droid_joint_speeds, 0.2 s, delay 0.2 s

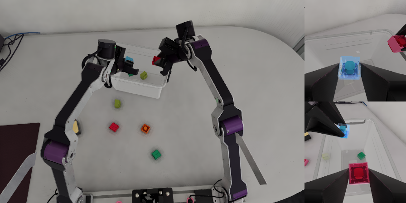R joints 16 133 134 -55 -31 -40, 521 -49 224, 33 63 -71, 91 -42 5, 32. L joints -20 119 106 -31 7 6, 527 75 219, 64 -36 -68, -49 -87 1, 32. Camera 18 -15 923, 41 0 -91, -5 -100 -2

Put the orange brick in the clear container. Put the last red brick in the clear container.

[0.05, 0.05, 0.04, 0.02, 0.03, 0.03, 0.34, 0.04, 0.12, 0.14, -0.03, 0.05, 0.05, 0.35]
